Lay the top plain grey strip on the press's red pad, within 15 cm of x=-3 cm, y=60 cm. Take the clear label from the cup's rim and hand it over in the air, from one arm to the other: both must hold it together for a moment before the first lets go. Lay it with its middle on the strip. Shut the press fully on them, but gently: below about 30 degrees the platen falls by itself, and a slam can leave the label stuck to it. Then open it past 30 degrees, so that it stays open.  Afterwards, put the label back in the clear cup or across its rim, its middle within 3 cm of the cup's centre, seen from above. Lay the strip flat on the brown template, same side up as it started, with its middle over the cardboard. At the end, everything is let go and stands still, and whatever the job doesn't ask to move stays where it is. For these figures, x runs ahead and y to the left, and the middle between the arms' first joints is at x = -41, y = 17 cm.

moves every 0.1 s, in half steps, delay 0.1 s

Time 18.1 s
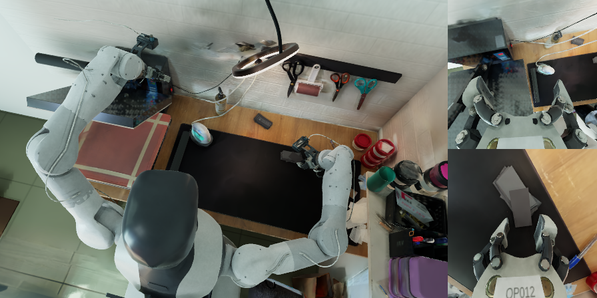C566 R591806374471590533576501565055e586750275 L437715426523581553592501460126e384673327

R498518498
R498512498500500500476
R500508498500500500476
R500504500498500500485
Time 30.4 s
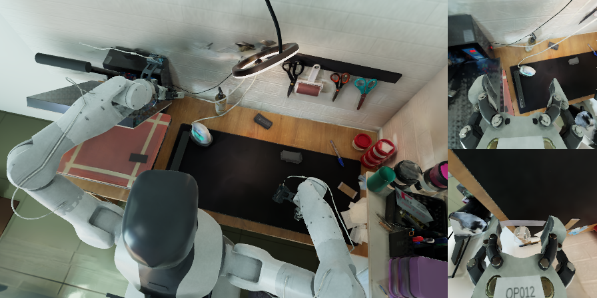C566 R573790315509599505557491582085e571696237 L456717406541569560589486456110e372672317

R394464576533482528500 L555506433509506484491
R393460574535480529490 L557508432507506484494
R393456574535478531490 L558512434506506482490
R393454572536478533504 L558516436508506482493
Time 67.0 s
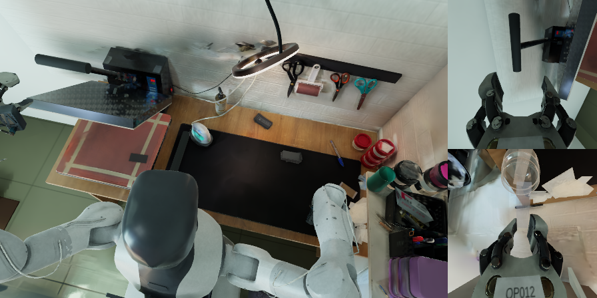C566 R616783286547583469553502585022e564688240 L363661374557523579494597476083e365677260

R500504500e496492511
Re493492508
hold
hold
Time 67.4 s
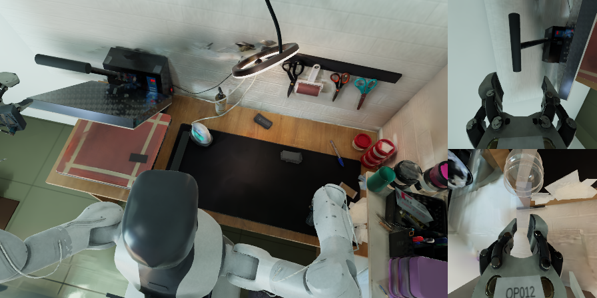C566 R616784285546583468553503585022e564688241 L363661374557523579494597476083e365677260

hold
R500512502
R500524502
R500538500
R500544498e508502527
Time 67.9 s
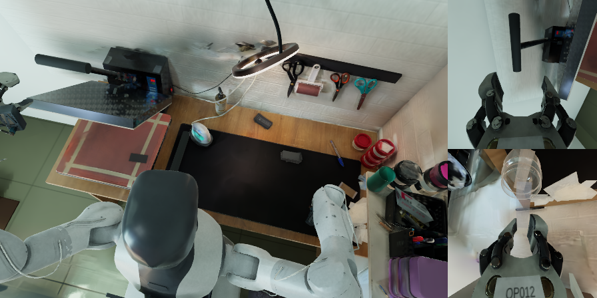C566 R616787286547583469553502585022e565689243 L363661374557523579494597476083e365677260

R498542498e503496532
R497534497
R497528497
R497524497
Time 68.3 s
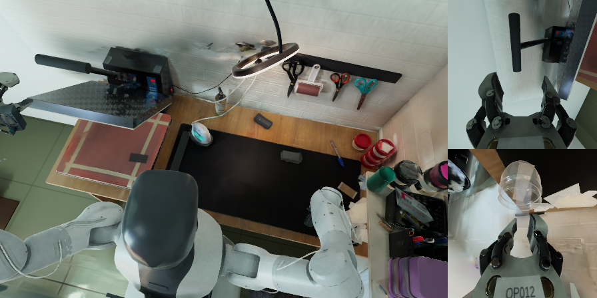C566 R616794286546583469553502585022e567689247 L363661374557523579494597476083e365677260

R498514498500500500515e497494515
R498506498500500500515e493492514
R500500498498498500510
hold
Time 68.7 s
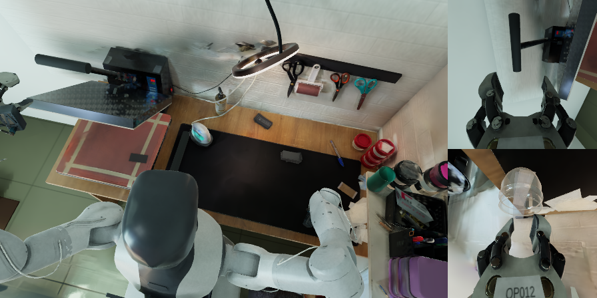C566 R616796286546583469553502585035e567689249 L363661374557523579494597476083e365677260

hold
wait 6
R500482500
R498466502
R481466545518494496500
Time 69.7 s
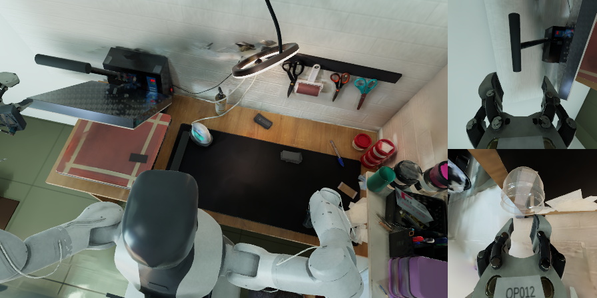C566 R616793285546583468553504585035e566688248 L363661374557523579494597476083e365677260

R461476586531488493500e474480491
R444486610538484494506e481486496
R439490617540482494506
R430494619540480496506
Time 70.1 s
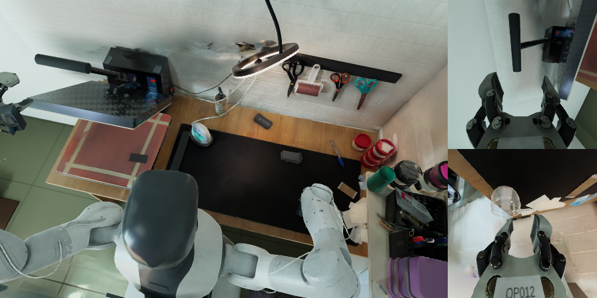C566 R607790305551586494544480587040e563686247 L363661374557523579494597476083e365677260

R427492616538480494500
R417492610534484495500
R407494602528486498500
R395494590522486497500
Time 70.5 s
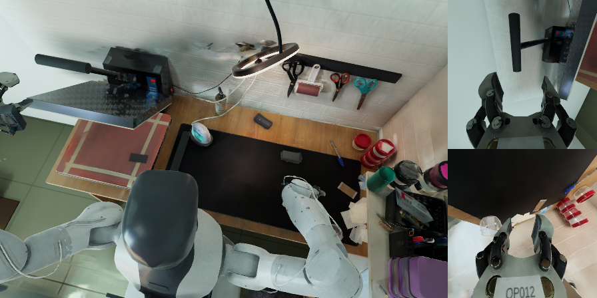C566 R593789325554582518535459584042e565687250 L363661374557523579494597476083e365677260

R389492581518488498500
R380492569512490499500
R376490561506492499500
R373490556504492499500
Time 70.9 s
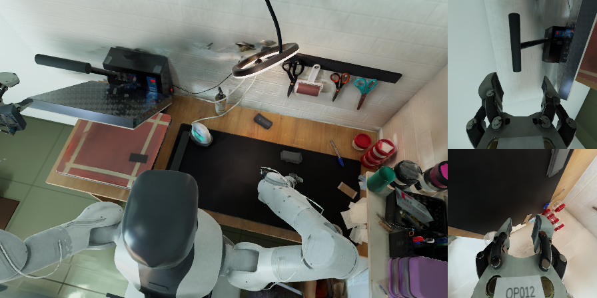C566 R572787339553579529531449581042e564687263 L363661374557523579494597476083e365677260

R373490556504494499500e469502595
R372488554504494499500e461504594
R367490555502494502500
R369488555504494501500
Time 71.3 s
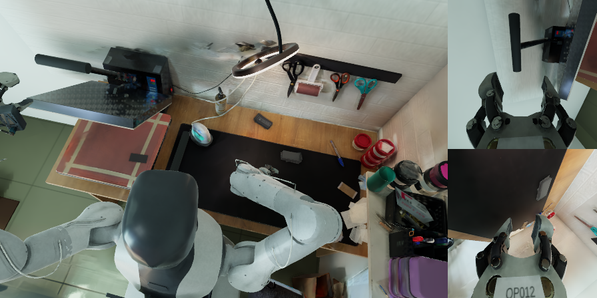C566 R547785349553578532529448580042e556686281 L363661374557523579494597476083e365677260

R371488554504496501500
R372488552504496499500
R370488552
R370490550504496501500
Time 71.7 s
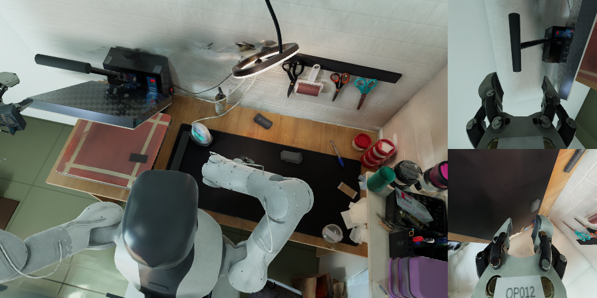C566 R522783359553577534527446580042e540686296 L363661374557523579494597476083e365677260

R370488552505496503500
R369488547502494508500e405512533
R368488543500494510500e411514525
R367486539502490518500
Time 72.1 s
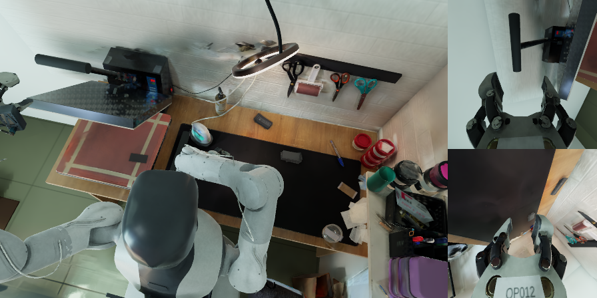C566 R494781369549579537526446580042e522690306 L363661374557523579494597476083e365677260

R364488533500488527500
R364488523495486536500
R362488515493482542500
R373488507492480547500
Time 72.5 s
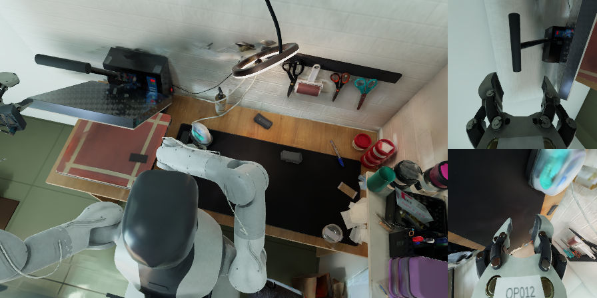C566 R466779374525589539528455585042e516694310 L363661374557523579494597476083e365677260

R382488501492482549500
R391488499490482549500
R393488496490480549500e538550535
R393490496490482549500e533562540
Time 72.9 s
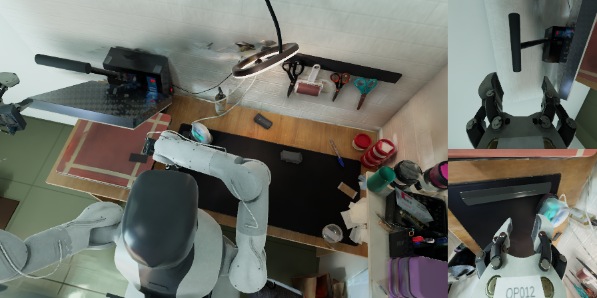C566 R444776374489593535529469591042e520700315 L363661374557523579494597476083e365677260

R384492494489480552500
R380500501493484542500
R380506512495490534500
R392514511498494521500
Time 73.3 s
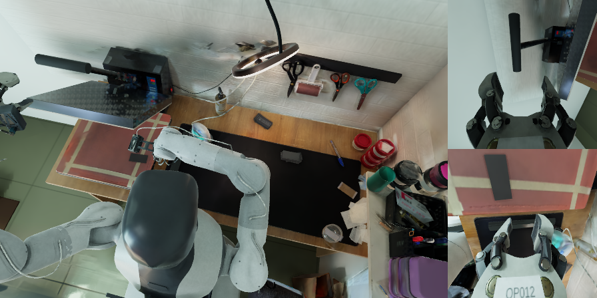C566 R420775374458587527525483595042e519711321 L363661374557523579494597476083e365677260

R411514515501498512500e441554519
R439510511501500506500e456546514
R456506505499500506500
R480502504
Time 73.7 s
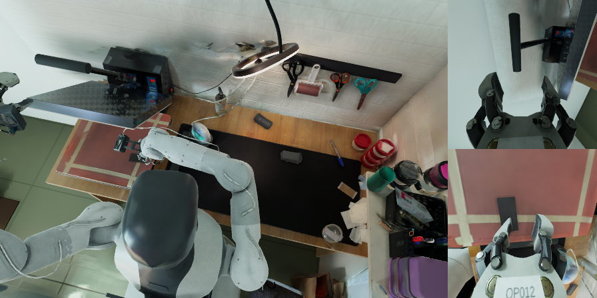C566 R407778377453584527525483595042e510719324 L363661374557523579494597476083e365677260

R494500501
R498498500
hold
R497502503
R495506503
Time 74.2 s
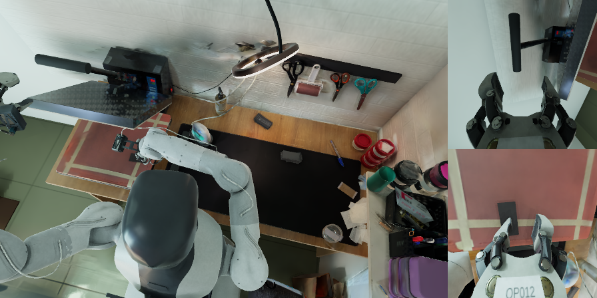C566 R406778377452584527525483595042e509720324 L363661374557523579494597476083e365677260

R495508503
R497508503
R496506501
R498504500e499516504
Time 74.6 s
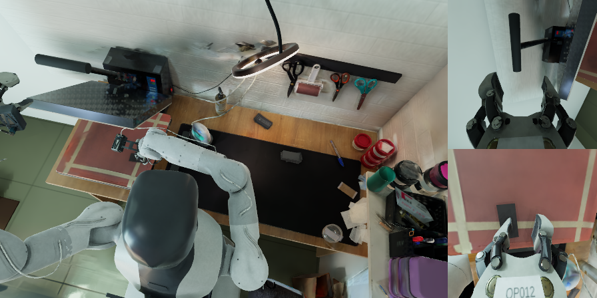C566 R405779377452584527525483595042e508721324 L363661374557523579494597476083e365677260

R500504500e501518506
R498502498
hold
R500500500
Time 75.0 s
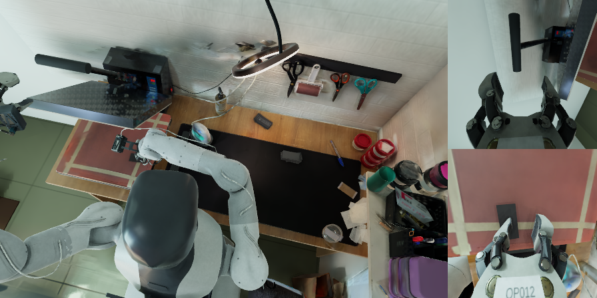C566 R405780377452584527524483595042e508723325 L363661374557523579494597476083e365677260

R500502502
hold
R500502500
R500502500
R500504502e501516504
R500504502e501518504
R500500500500500500500
hold
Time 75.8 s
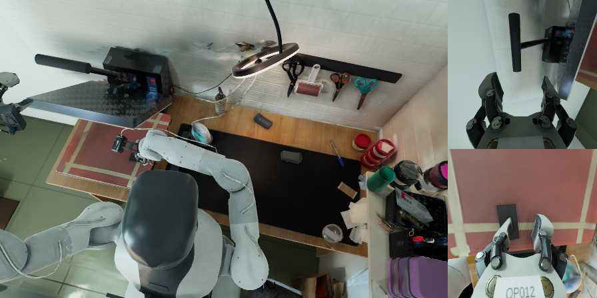C566 R405781377452583528525483595042e508725325 L363661374557523579494597476083e365677260

hold
hold
R510500498498500500500
R517502494496502499500
R523502495
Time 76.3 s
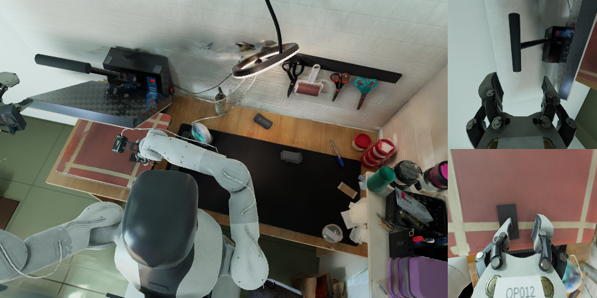C566 R406781377452584527525484595042e510725326 L363661374557523579494597476083e365677260

R525500493
R527500494
R527500492e533508503
R525502493e533510503
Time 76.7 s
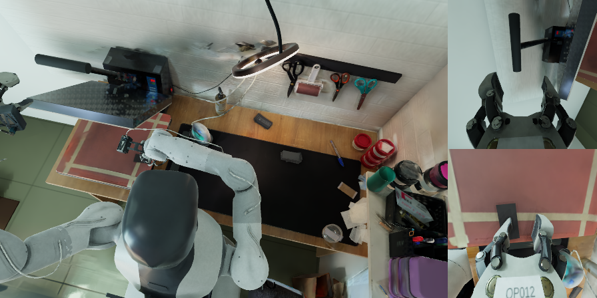C566 R411781376453584527525484595042e514725326 L363661374557523579494597476083e365677260

R523502491
R525500493
R525500493
R525500495
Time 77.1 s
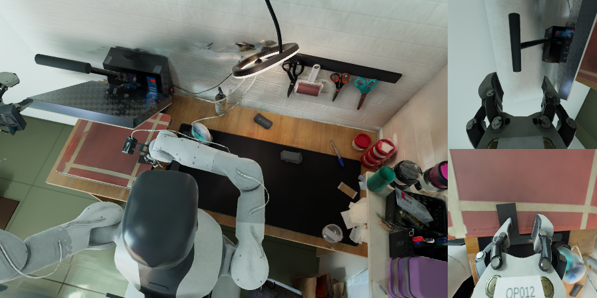C566 R416781375453584526525484595042e520726326 L363661374557523579494597476083e365677260

R525502495
R518502496
R506500499
R503490497500498498500
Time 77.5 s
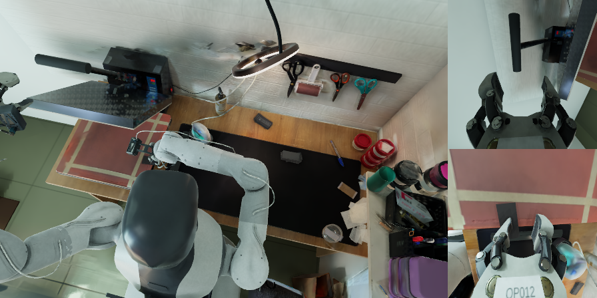C566 R420781374453584526525484595042e524725326 L363661374557523579494597476083e365677260

R505478495496496499500
R511482477482490494509
R521490463473486487509
R518494468477488489508
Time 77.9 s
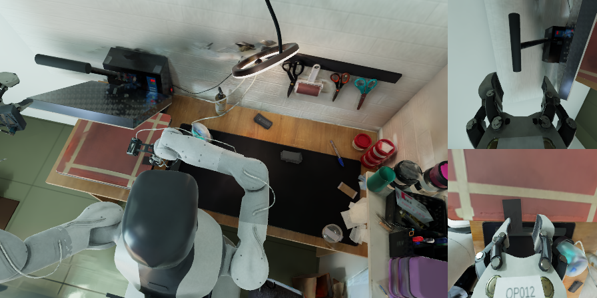C566 R423780368457589512518495598050e524725326 L363661374557523579494597476083e365677260

R510494479484492493500e488506503
R504496491491496498500e492508502
R497498497
hold
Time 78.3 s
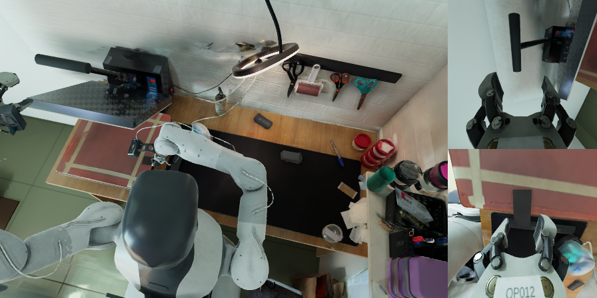C566 R424779365460591504514502599053e522725326 L363661374557523579494597476083e365677260

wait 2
R503508497
R509520496
R510526498
R506526499
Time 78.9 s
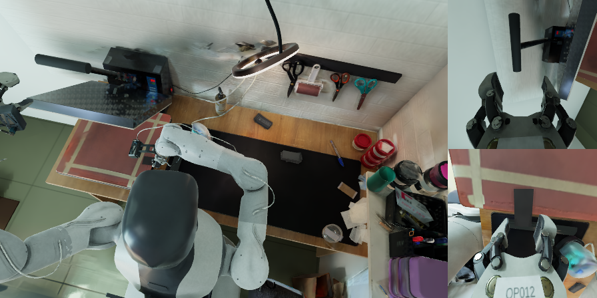C566 R425782365459591504514502599053e523726326 L363661374557523579494597476083e365677260

R502516500500500498478
R502508502500500498478
R502502502502500500485
R502502500502500500495
